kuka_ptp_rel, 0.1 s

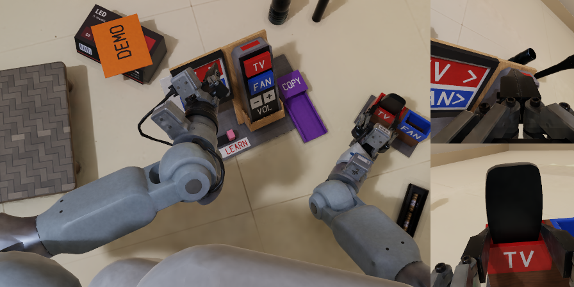R joints -46 65 -36 57 47 39 55, 544 -303 108, 90 -39 -19, -40 -92 0, 51. L joints 59 -56 18 -117 -73 -23 -59, 485 121 302, 87 2 -50, 38 -67 64, 0. Camera 101 41 1190, 24 5 -97, 20 -98 0

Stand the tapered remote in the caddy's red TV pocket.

R: PTP_REL {A1 0.03, A2 0.10, A3 0.03, A4 -0.04, A5 0.00, A6 0.01, A7 0.13}
R: GRIP(66.0)
